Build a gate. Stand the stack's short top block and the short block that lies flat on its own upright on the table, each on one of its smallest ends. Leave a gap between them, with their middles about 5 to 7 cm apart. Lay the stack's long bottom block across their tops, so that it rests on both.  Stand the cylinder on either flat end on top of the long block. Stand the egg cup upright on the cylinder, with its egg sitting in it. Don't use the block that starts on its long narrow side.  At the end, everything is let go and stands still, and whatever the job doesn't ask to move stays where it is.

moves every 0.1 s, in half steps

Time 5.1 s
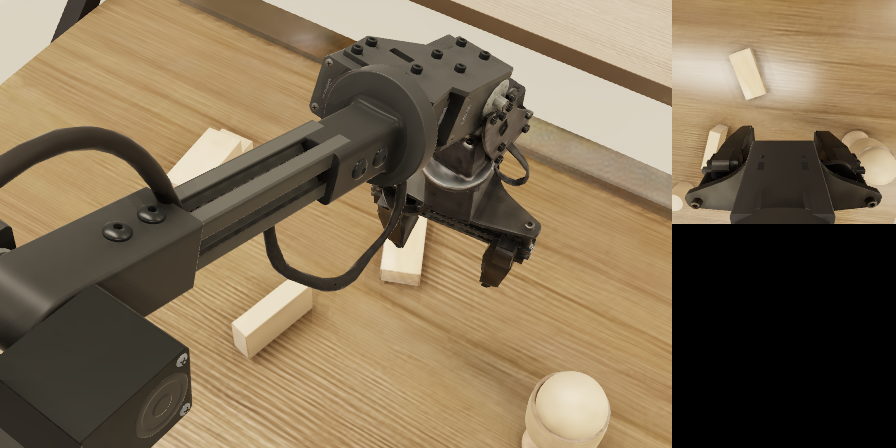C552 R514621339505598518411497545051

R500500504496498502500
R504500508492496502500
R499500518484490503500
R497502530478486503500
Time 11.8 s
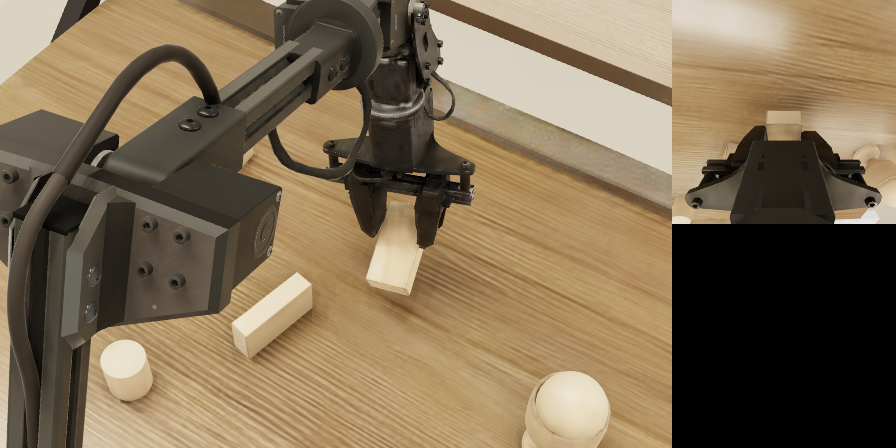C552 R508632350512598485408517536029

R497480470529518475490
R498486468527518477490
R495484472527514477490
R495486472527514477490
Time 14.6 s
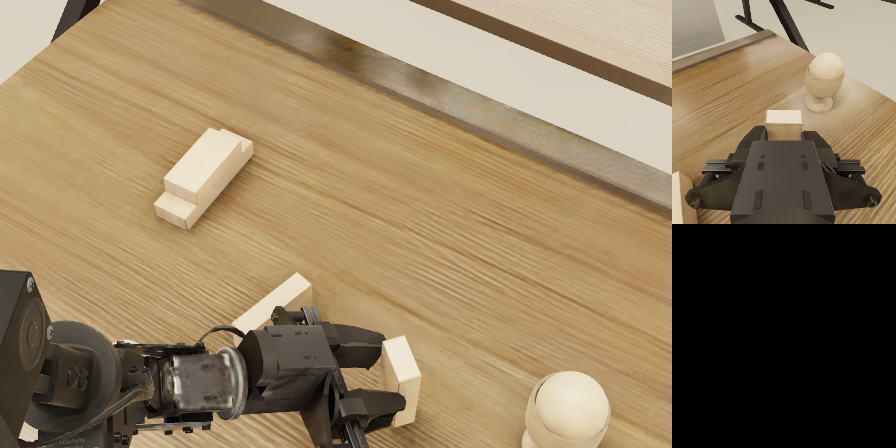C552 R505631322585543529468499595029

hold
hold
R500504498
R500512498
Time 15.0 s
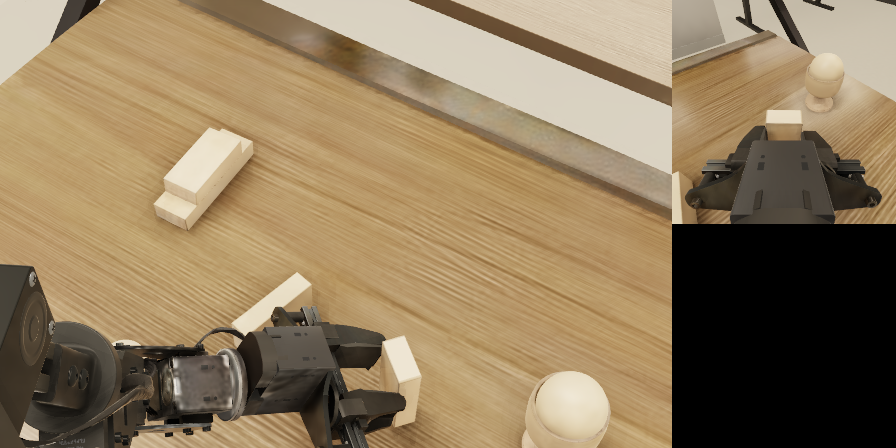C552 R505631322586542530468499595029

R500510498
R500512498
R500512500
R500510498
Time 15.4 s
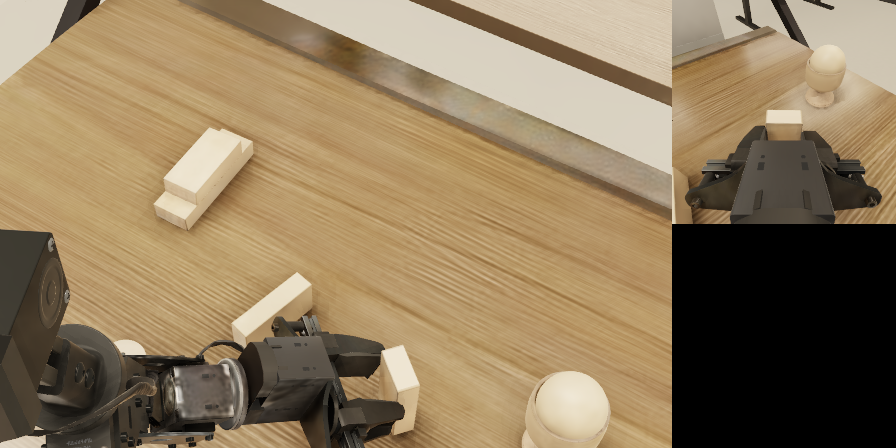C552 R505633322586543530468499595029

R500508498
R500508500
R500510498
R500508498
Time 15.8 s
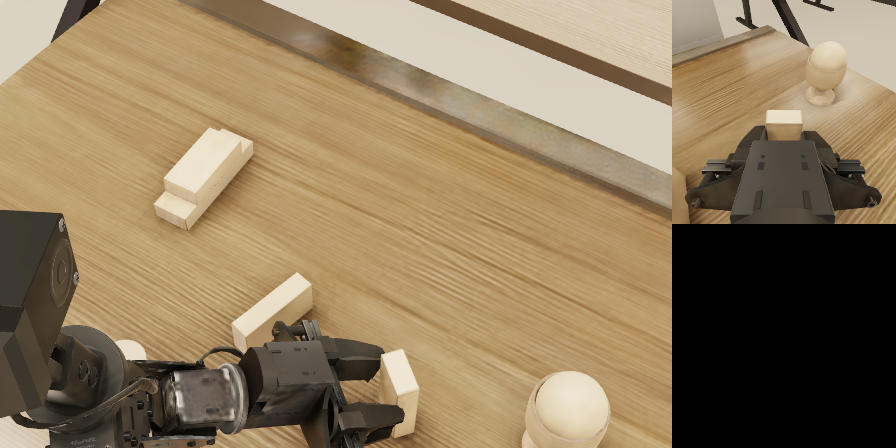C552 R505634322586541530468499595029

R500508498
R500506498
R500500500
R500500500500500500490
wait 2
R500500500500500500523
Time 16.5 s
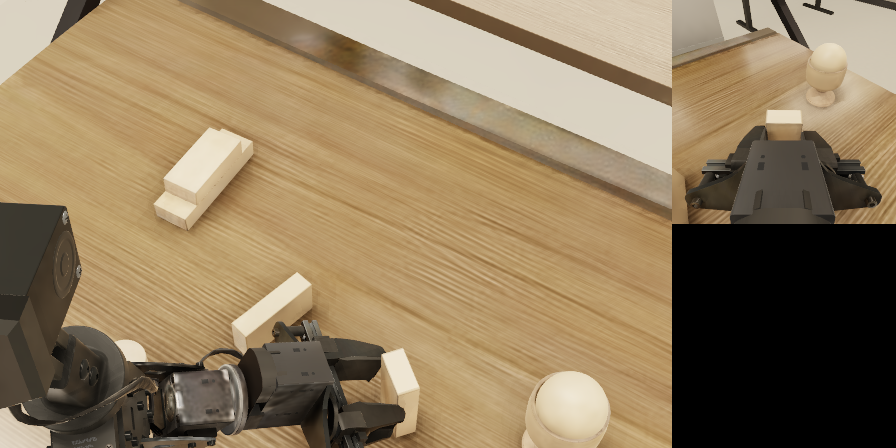C552 R505634322586540530468499595030

R500502500500500500523
R500502500500500500519
hold
hold
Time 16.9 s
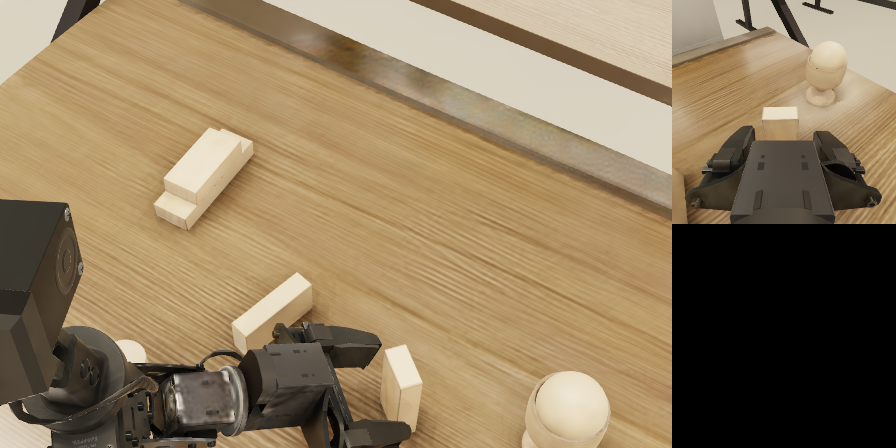C552 R505635322586541530468499595050

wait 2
R500488500
R500478500
R498454502
R498432504
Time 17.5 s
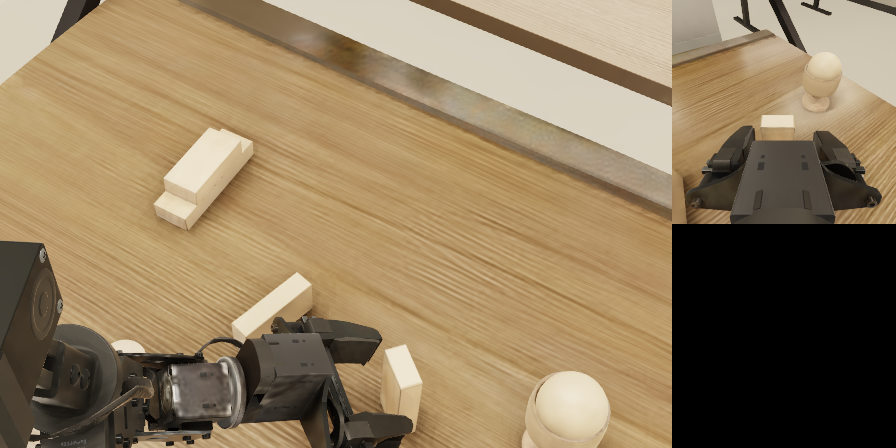C552 R505630321587541528468504595050

R485416527508490500500
R472412545508482502500
R463426560510478502500
R459444564510476502500
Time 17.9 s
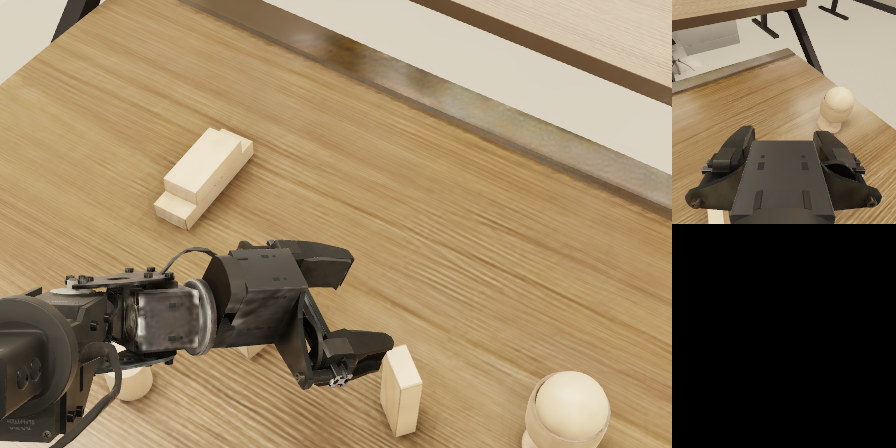C552 R500617328583542537457504590050

R459458560506476502500
R457466562506476502500
R455474564504474500500
R459480558502476502500
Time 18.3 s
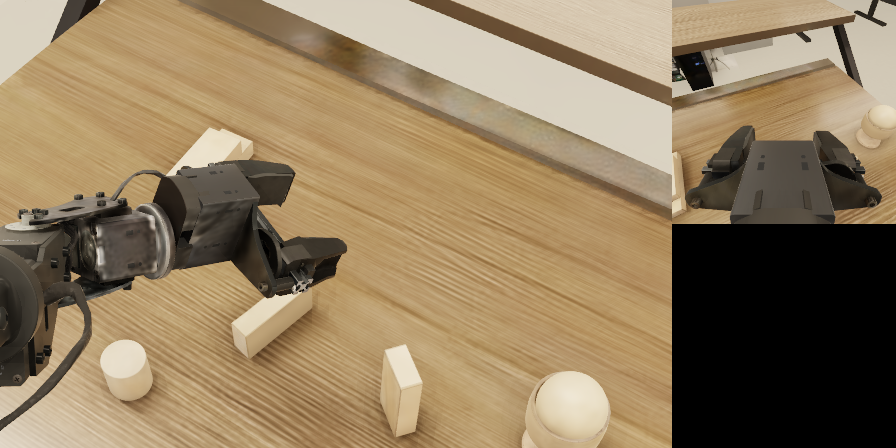C552 R493611340575542552443501582050

R459492558502476500500
R457502564502474500500
R459506556500476500500
R461512554502478502500
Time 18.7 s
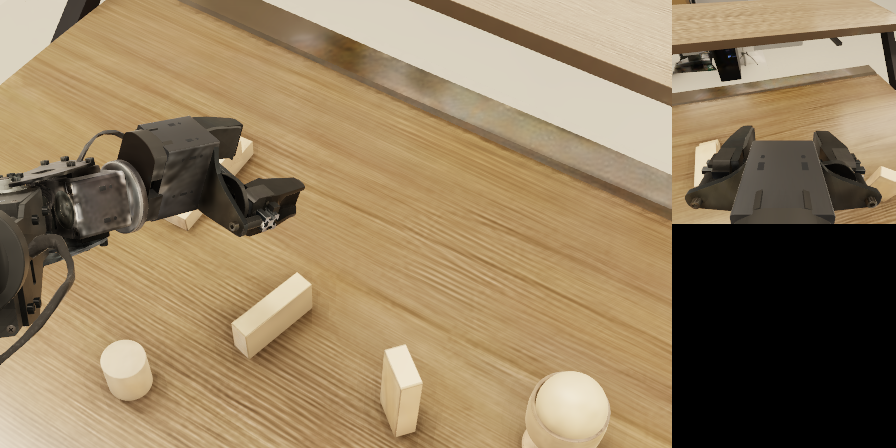C552 R485612350565542563430501571050

R459522558502476502500
R459526558500478500500
R461532554500480500500
R461538554500478502500
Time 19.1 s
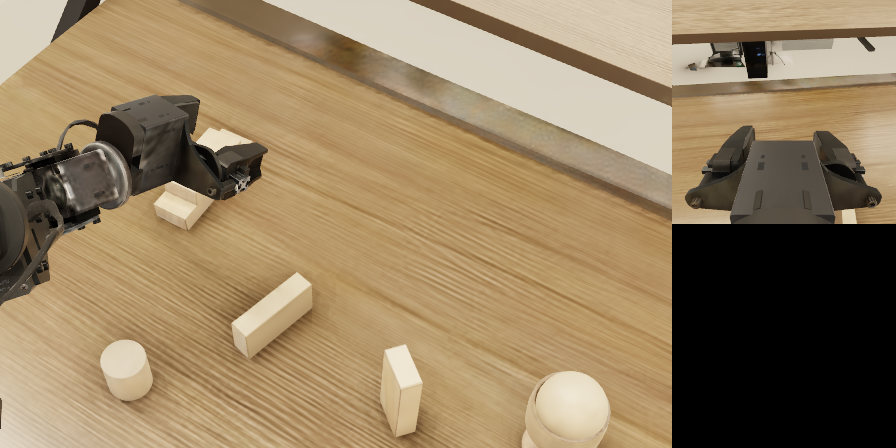C552 R478618361554541573420501560050

R466538548498480502500
R476526535500488500500
R483526525500492500500
R487524521502494500500
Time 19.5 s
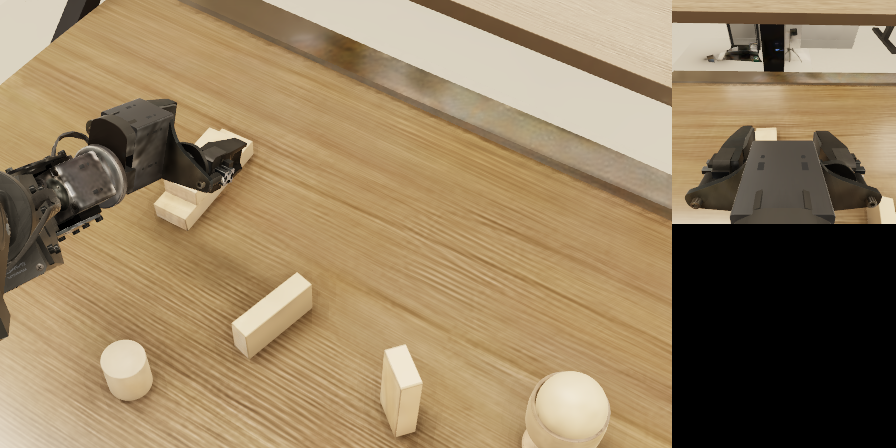C552 R474623367548542577415501553050

R489522520502494500500
R489520516500494500500
R493514514
R493510514502498502500
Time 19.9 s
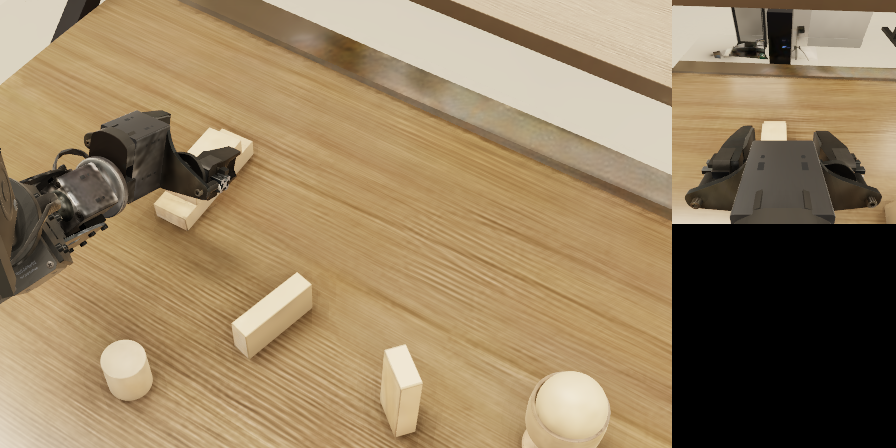C552 R472628369545542578413501549050

R493504512
R496504510
R498508508
R498510508
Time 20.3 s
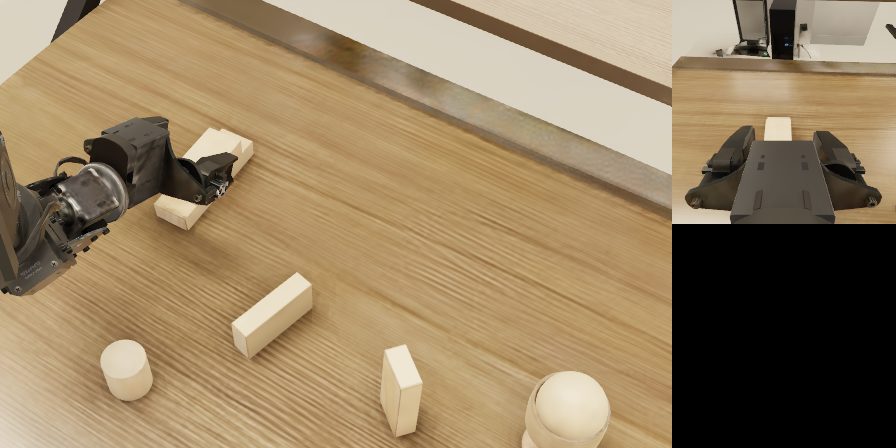C552 R471631370544543579413500548050

R498506506
R498500506
R498494506
R498494506
R498494506
R498494506
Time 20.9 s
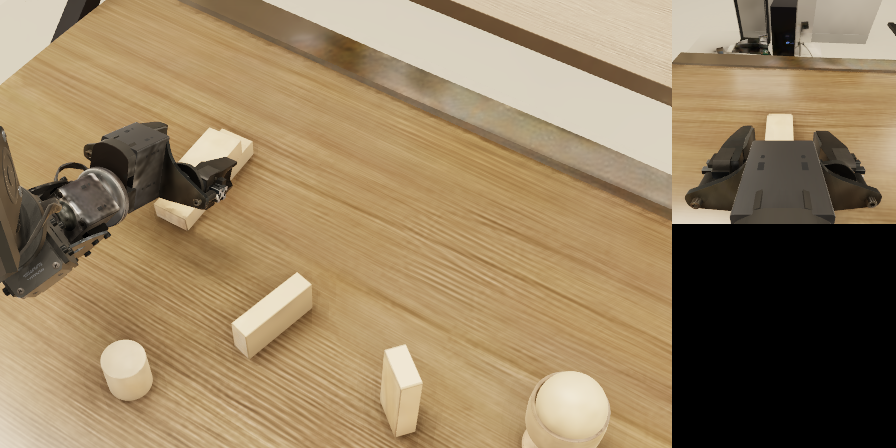C552 R471632370543543579412500548050

R500496504
hold
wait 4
R502504502
R504508502
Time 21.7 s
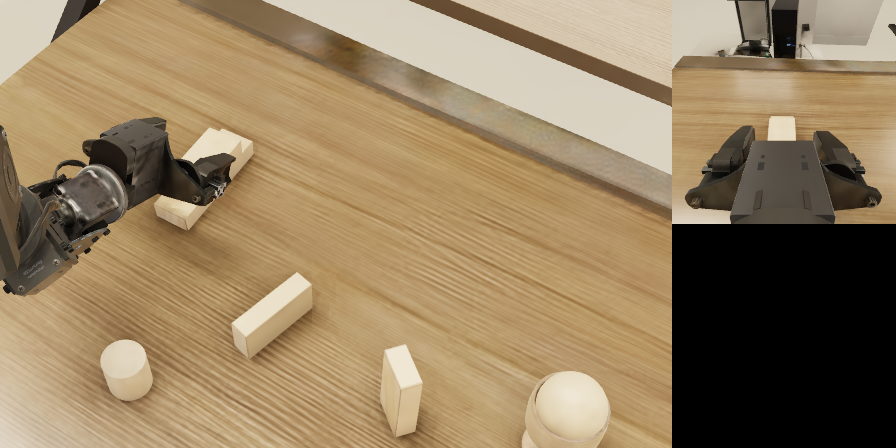C552 R471632371543543579412499548050

R508514500
R508516500
R510512500
R508514498
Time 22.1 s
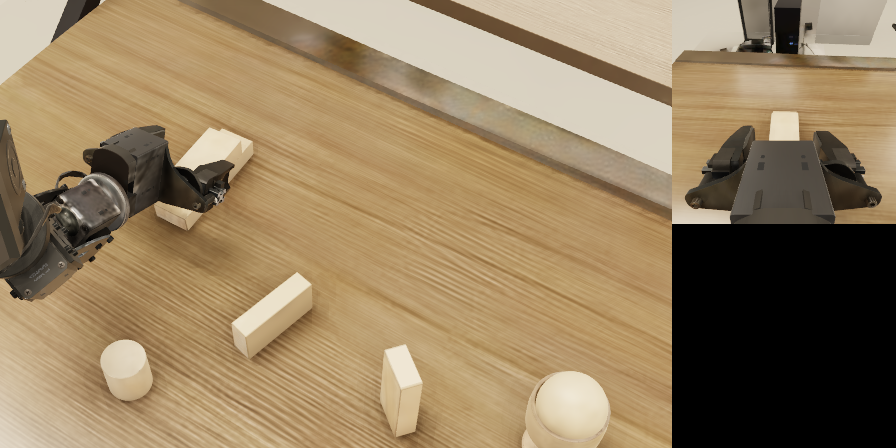C552 R470634371542543580412499547050

R508514498
R506514498
R506510498
R506510498
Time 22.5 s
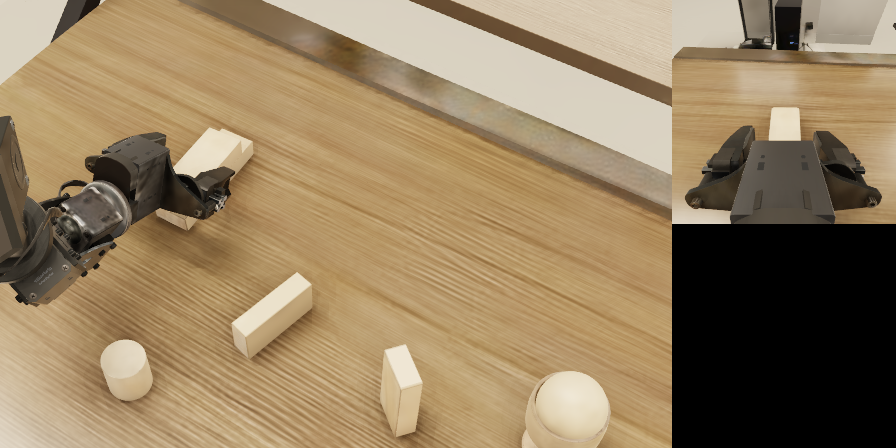C552 R470636371542543580411499546050

R506508498
R506504498
R506502498
R506502498
R506502498
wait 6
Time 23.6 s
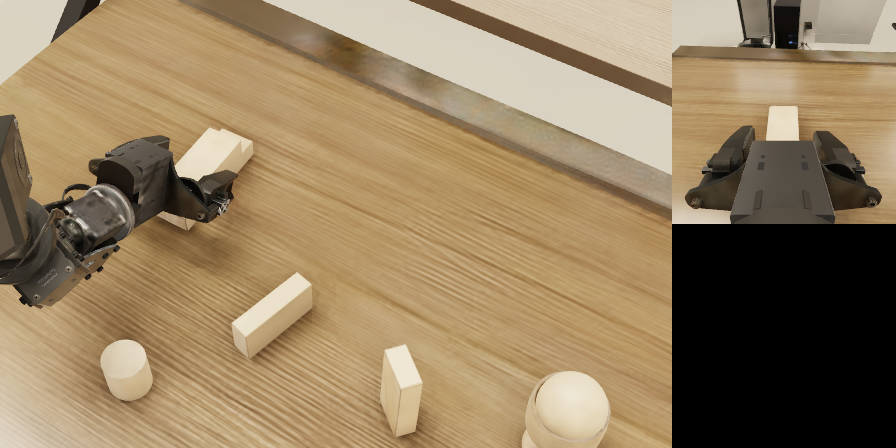C552 R470637371542543580412500547050

R500500500500498500460
R498500502500498500460
R500502500498500500463
R500502498498500500472
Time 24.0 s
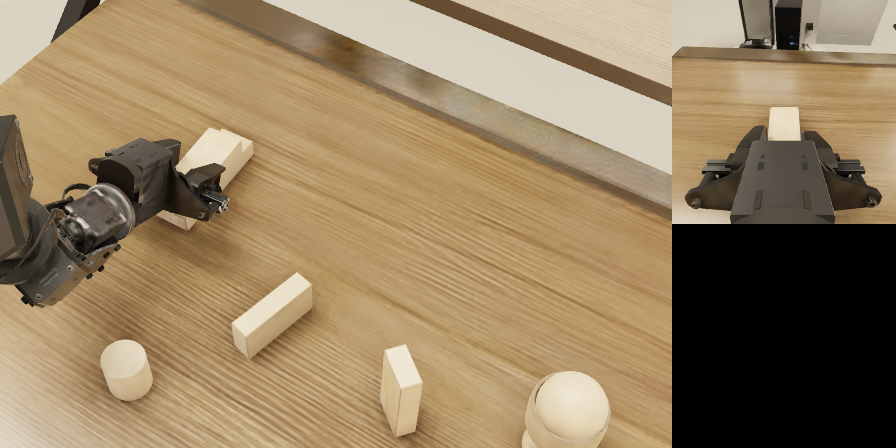C552 R470637371542542580411500546029

R500500500500500500472
R500500500500500500472
R502494494496502502490
R504486490494502506490
R509468478489506516490
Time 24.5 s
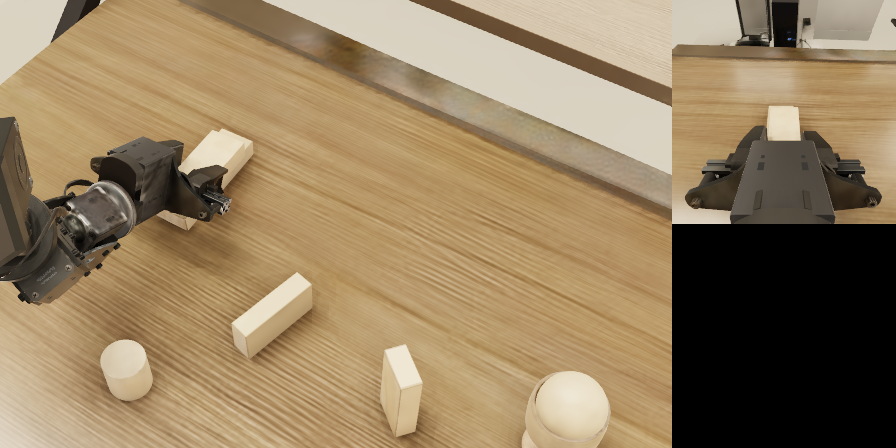C552 R471636371542544579412500548029

R516454469485510521490
R520440463483514525490
R522438459483514527490
R522442459485514529490
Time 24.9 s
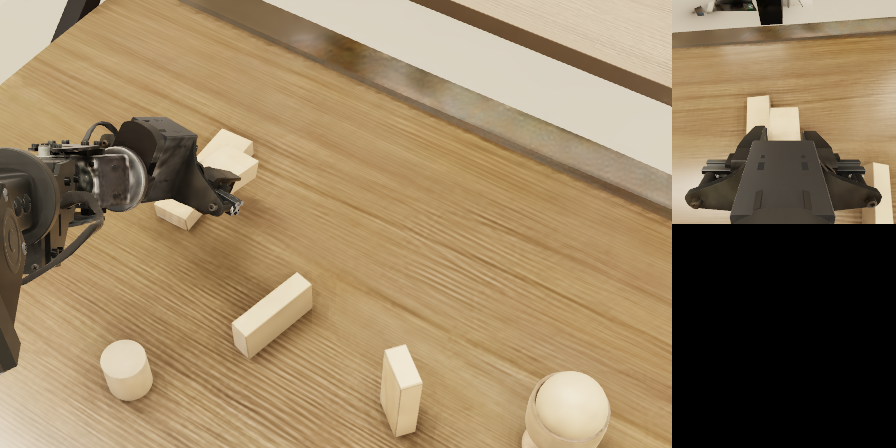C552 R475629361539567563418494557029

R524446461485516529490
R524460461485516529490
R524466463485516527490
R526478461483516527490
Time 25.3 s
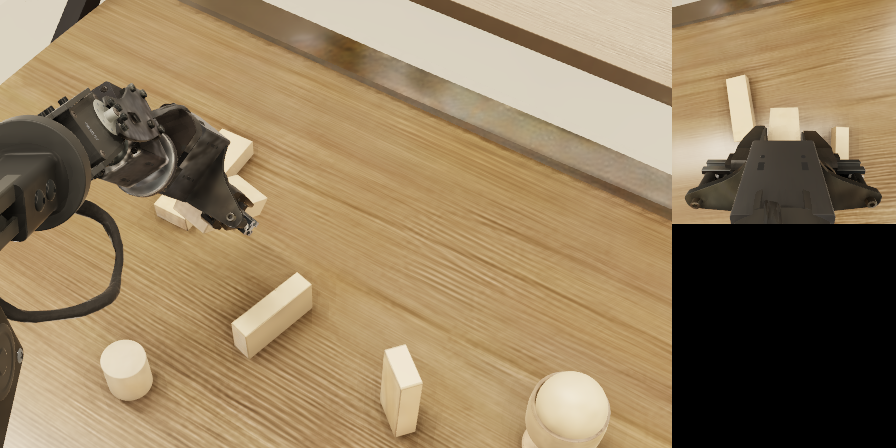C552 R477624353529582549425488565029

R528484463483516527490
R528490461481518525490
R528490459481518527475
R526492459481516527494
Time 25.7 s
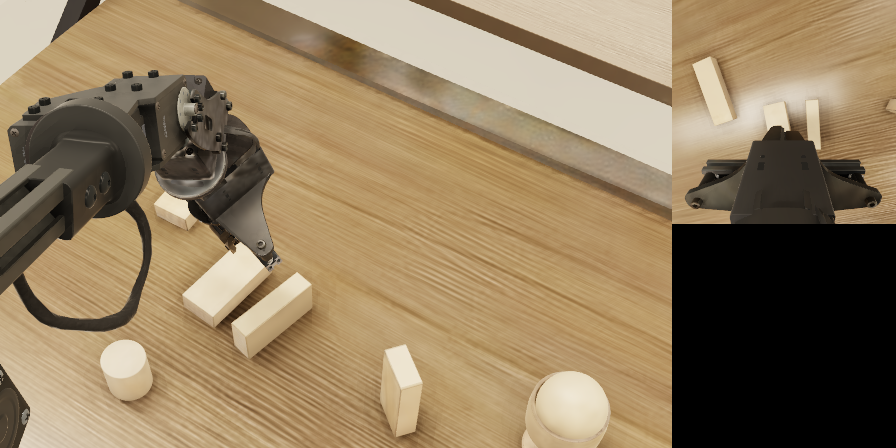C552 R481624344513595530437485576000

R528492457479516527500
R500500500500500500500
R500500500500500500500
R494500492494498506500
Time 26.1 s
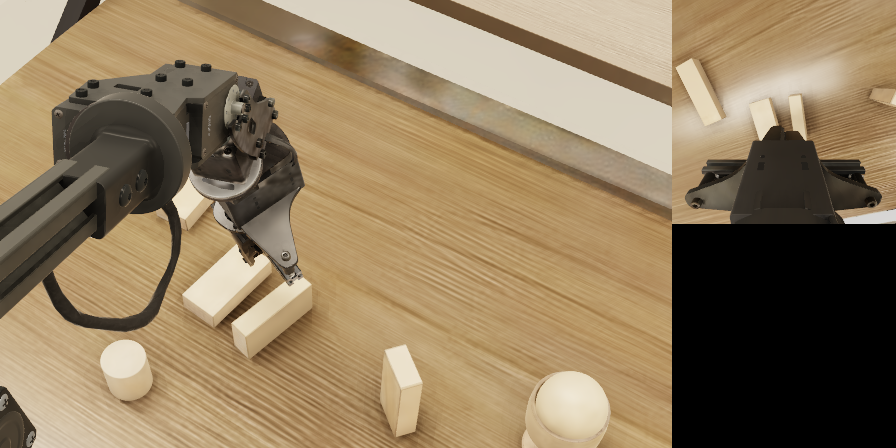C552 R484623341509597524441485580000

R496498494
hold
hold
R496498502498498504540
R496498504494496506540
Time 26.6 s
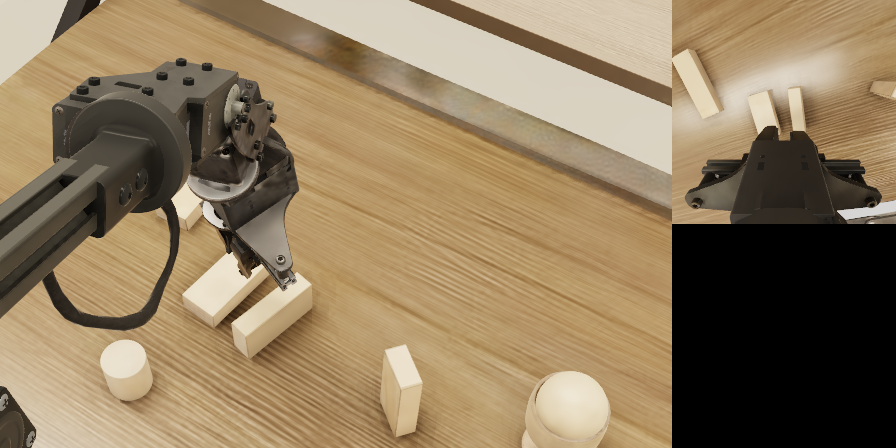C552 R483623340506597522440486579020

R496498508488492509529
R493502512479488517510
R493504514473488521500
R495504516473488521500
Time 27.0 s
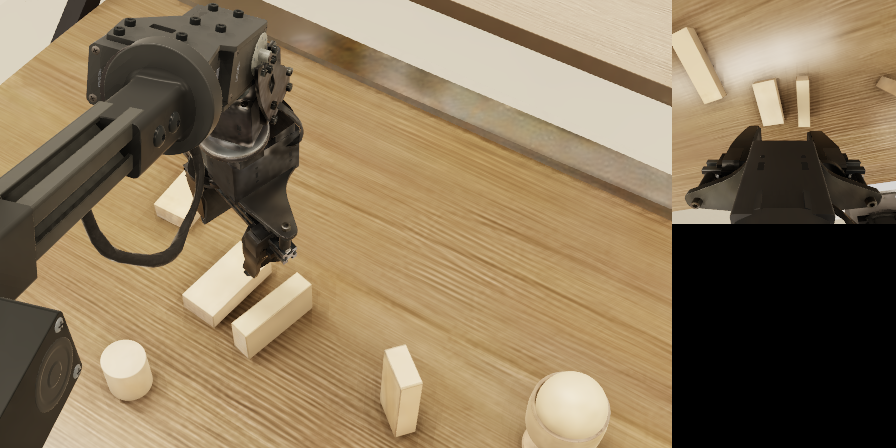C552 R481622342494600507435491575039

R495506516473488521500
R495506516471488521500
R495510516471486523500
R493512518471486523500
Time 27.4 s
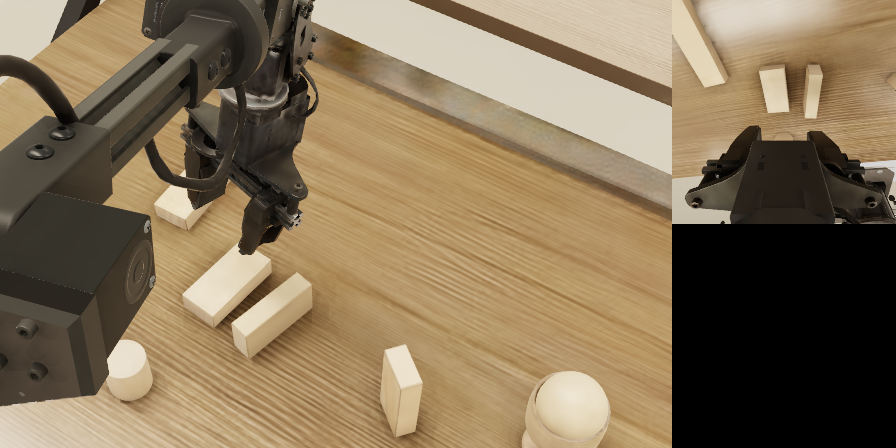C552 R479622345482598489429495570039

R493520516471488521500
R493528516471486523500
R493538514473486521500
R495542514477490517500
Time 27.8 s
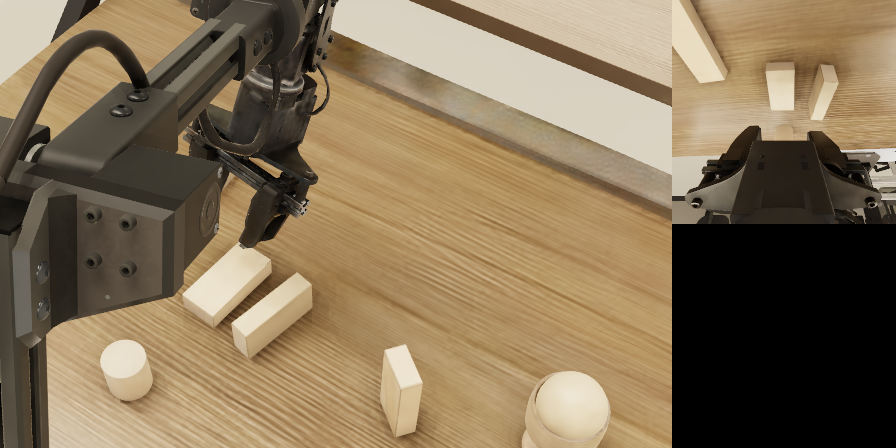C552 R478627348470589466423498564039

R494532508481492513500
R496526506488494509500
R496524504494496508500
R496520504496496506500
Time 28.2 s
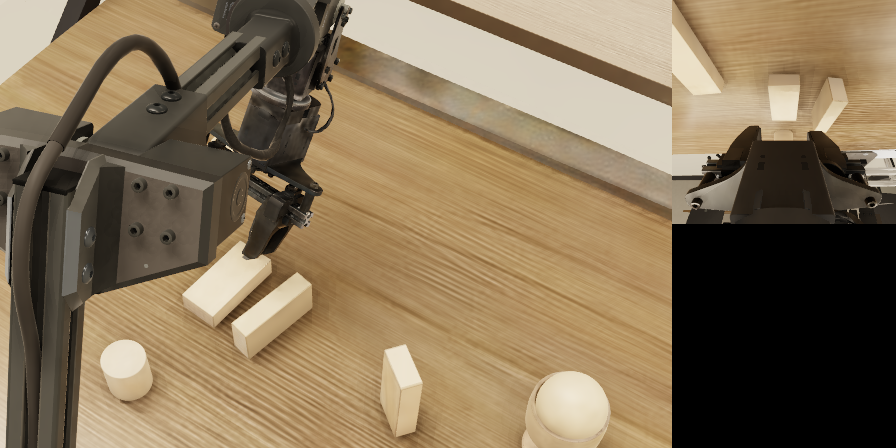C552 R478632349466584458421499562039

R494516502494496506500
R496514504496496506500
R496516502496498504500
R496516502
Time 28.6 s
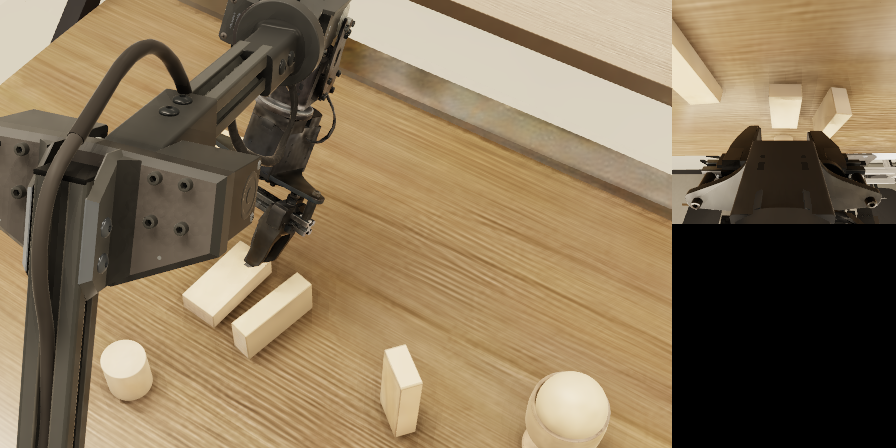C552 R478634349465582455421499561039

R496510502
R496506500
R496502500
R496502502
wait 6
R502506498
R504512496
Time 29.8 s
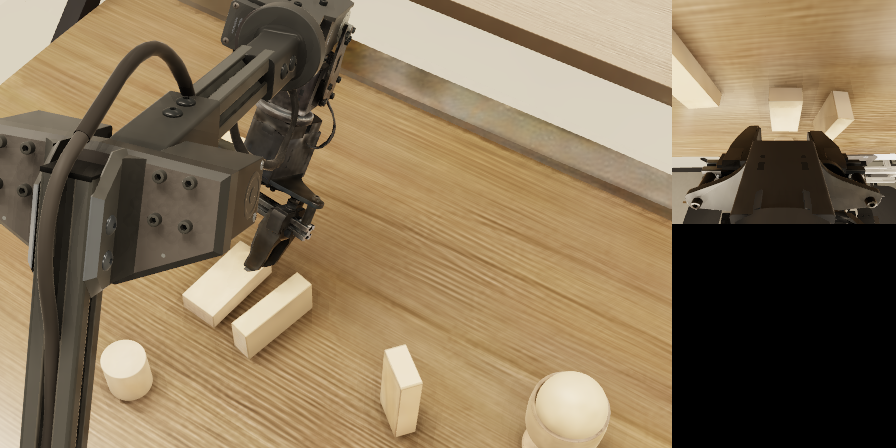C552 R478635349464582455421499561039

R504510494
R504514494
R504514494
R506516492
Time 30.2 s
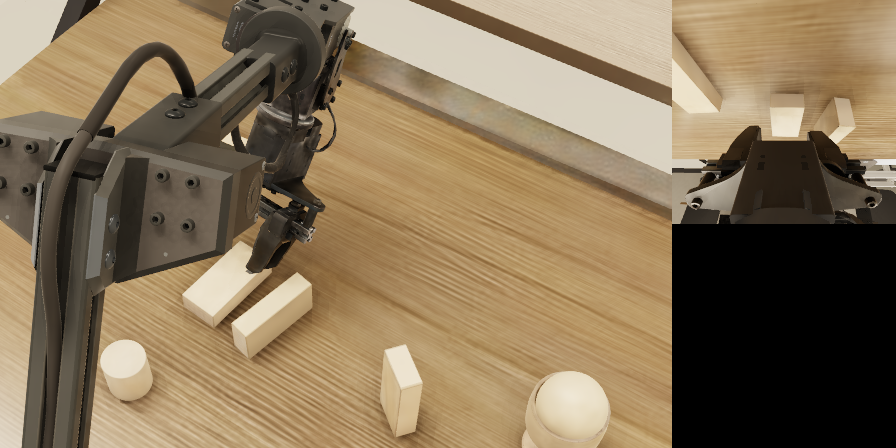C552 R478637350465582456420498560039

R506518492
R502518492
R504516494
R504514494
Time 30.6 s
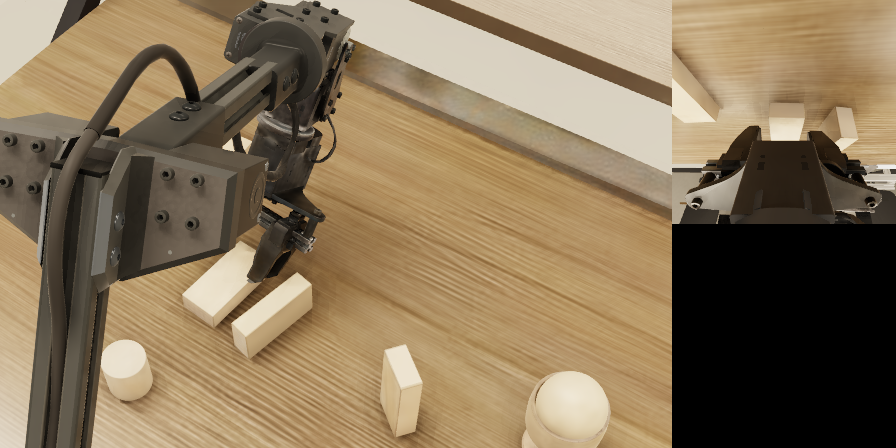C552 R478639350464582455420498560039

R502514494
R504510494
R504506492
R502506492
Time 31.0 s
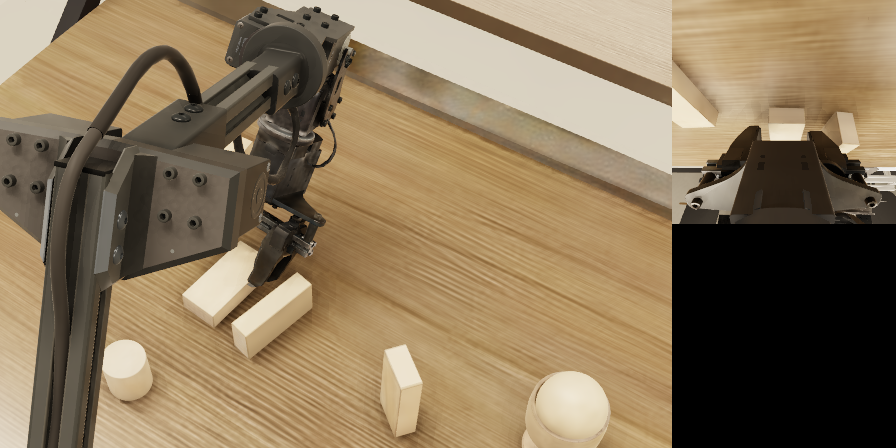C552 R478640350464582455420498560039

R504506494
R504504494
R504504494
R502502496
R502502496
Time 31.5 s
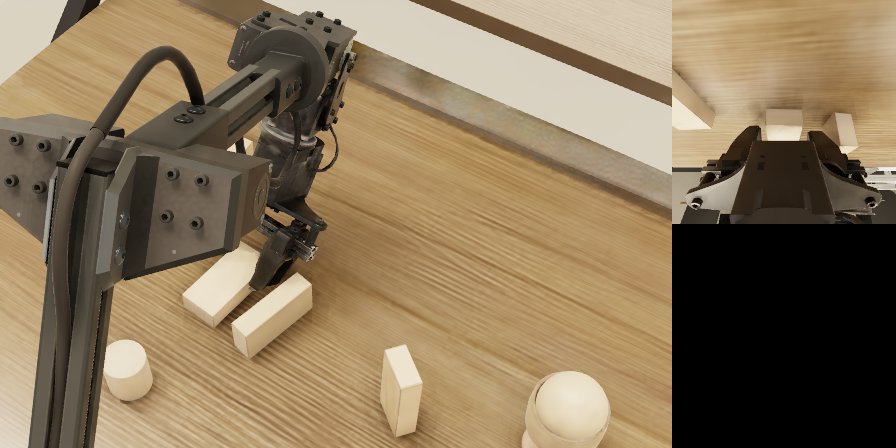C552 R478641349464582455420498560039

hold
hold
hold
hold
R500500500500498500460
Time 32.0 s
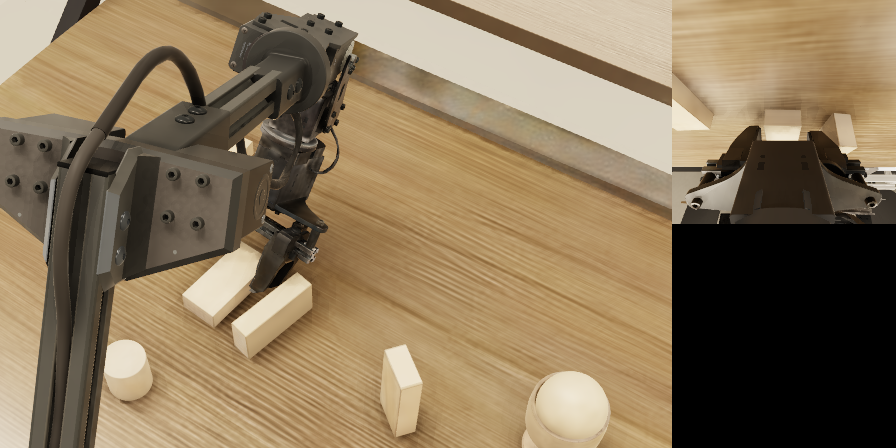C552 R478641349464582455420498560034

R500500500500498500460
R500500500500500500472
R500500502500500500472
R500500500500500500472
R498492500
R500484500
R502468500
R500452500504500498490
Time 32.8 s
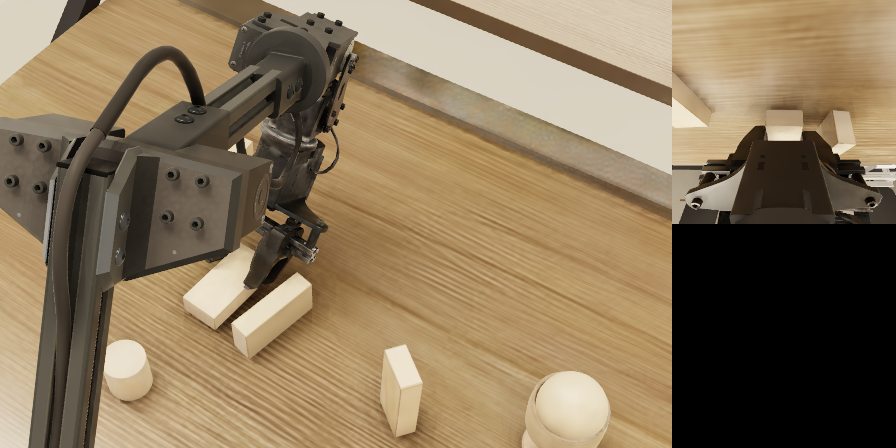C552 R478640348464581454420498560029

R502440496508504490490
R506436492513506485490
R507438484515510479490
R509442480519512473490
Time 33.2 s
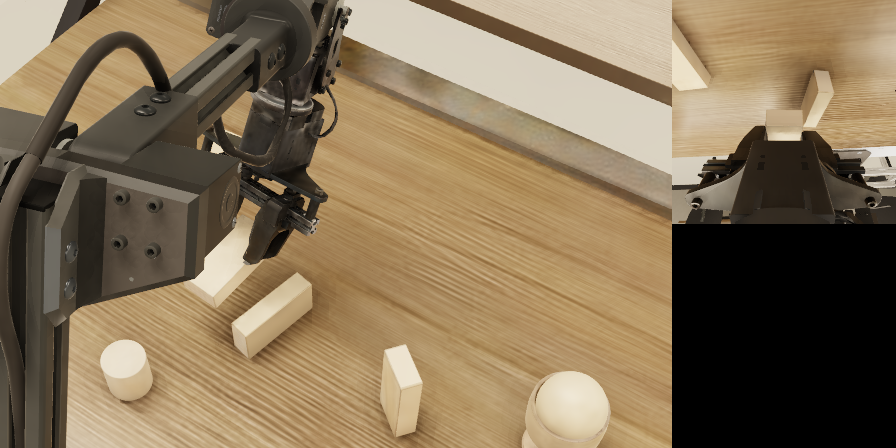C552 R480630346470586459421502562029

R507450478523510471490
R505458476523512469490
R503472476521512469490
R503480478523510471490
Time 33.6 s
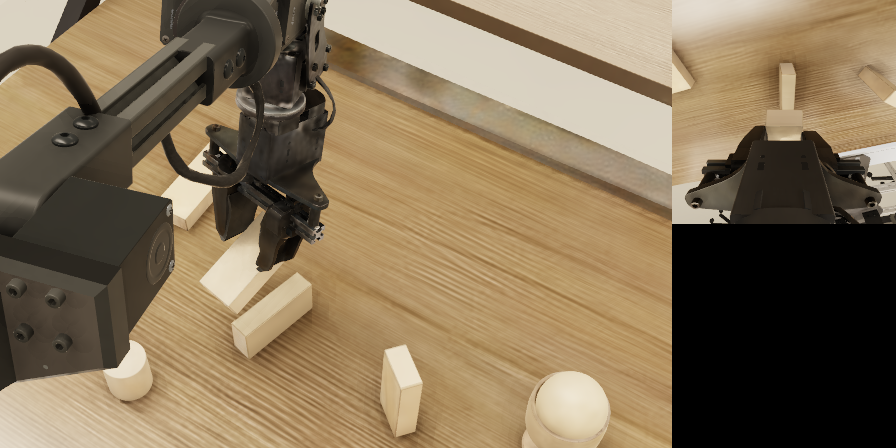C552 R484624341489597477430509571029

R503486478523510473490
R499488478521508471490
R499490478521508471490
R499490478521508473490
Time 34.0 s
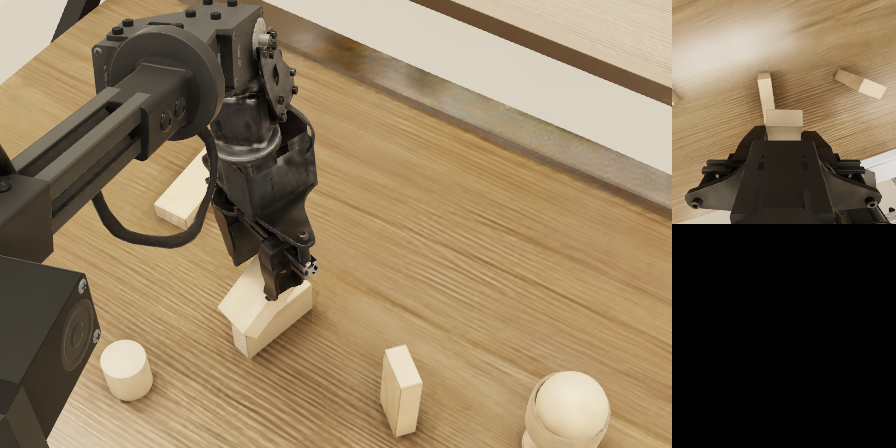C552 R486623336509599490438513577029

R499490476521508473490
R499492478523508471490
R499492480523508471490
R497492478523506473490
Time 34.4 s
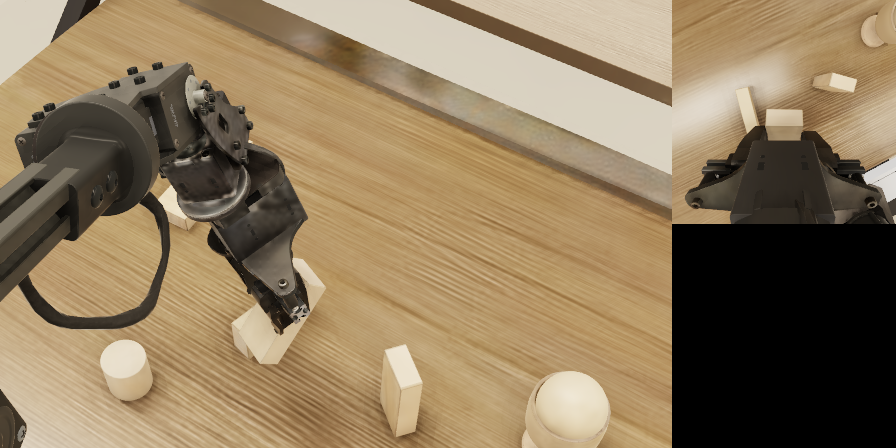C552 R488623330530595503448514584029

R497492478523506473490
R497492478521506473490
R497492480521506473490
R499494480523506473490
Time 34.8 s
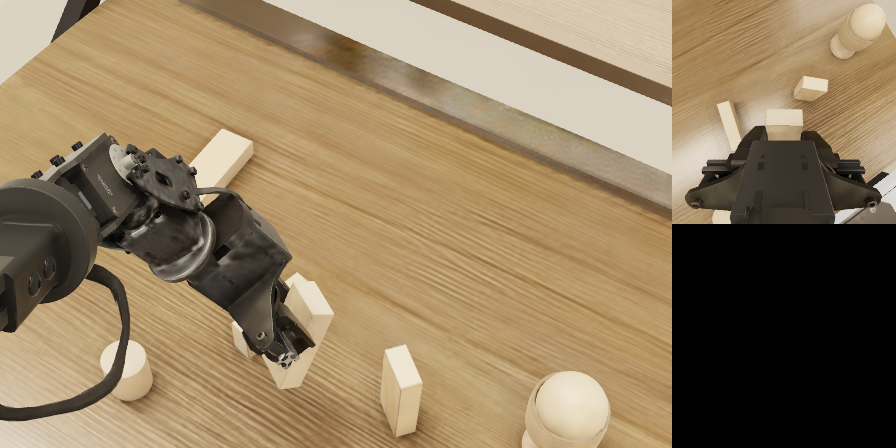C552 R490623326548587511456513589029

R497496478521506473490
R499494478521506473490
R499502478521506473490
R499508478521506473490
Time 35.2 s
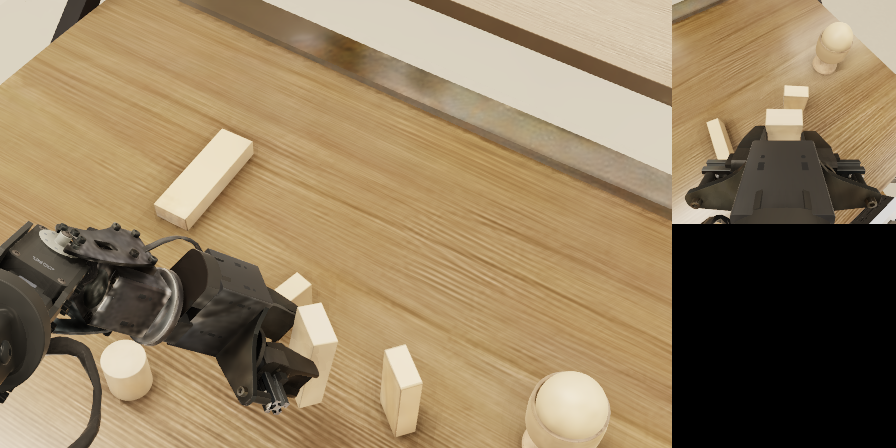C552 R492623321568570522465505594029

R497520480515504477490
R497524486513502481490
R496518490507502488490
R494520494500500494490
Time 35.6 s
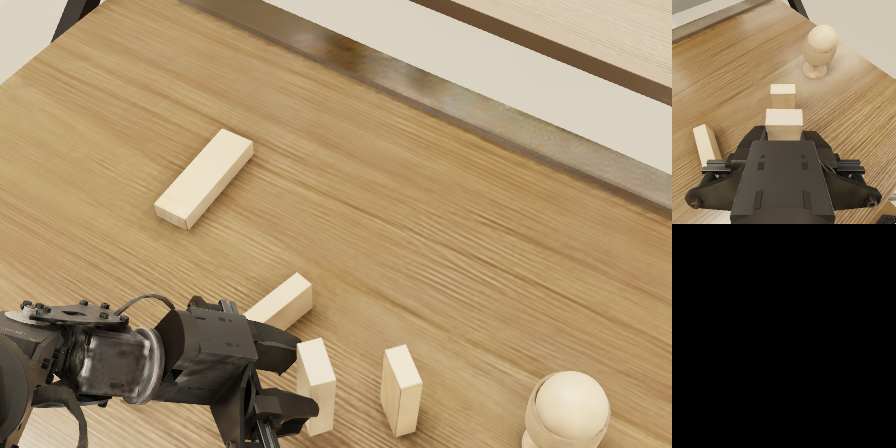C552 R492626318576560525468500595029

R496518500
R498518498500500496490
R496516498
R496514500
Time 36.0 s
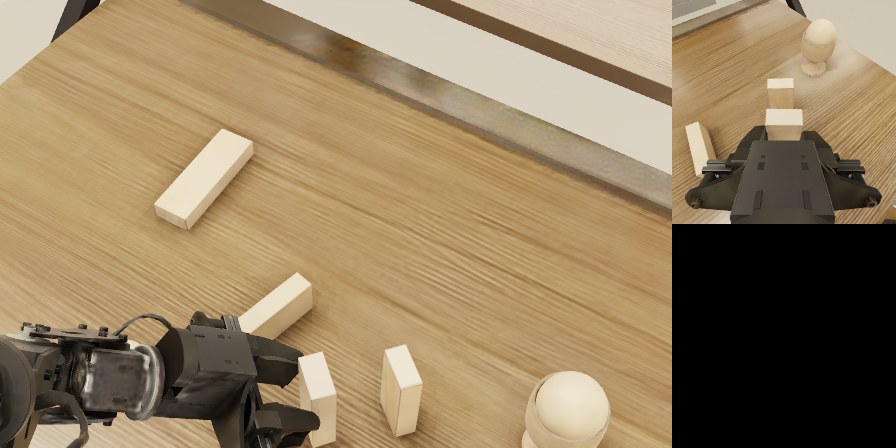C552 R493629318578558525469501595029

R496514502
R496514502
R496510500
R496504500
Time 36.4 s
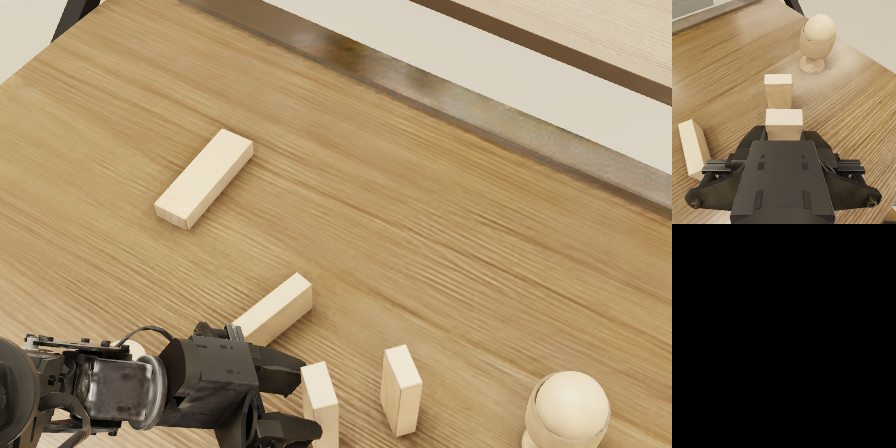C552 R493631317579557524470502595029

R496500504
R496502502
R496502502
R496500504
hold
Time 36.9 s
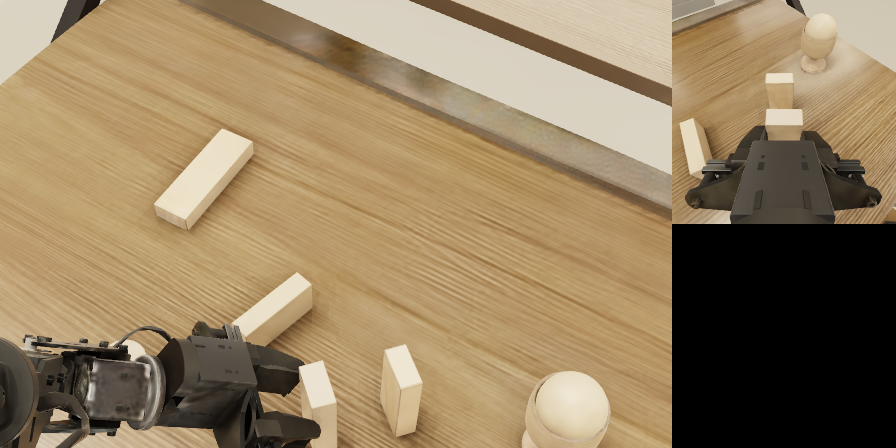C552 R493631318578557524469501595029

hold
hold
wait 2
R496506500502500500490
R494510498
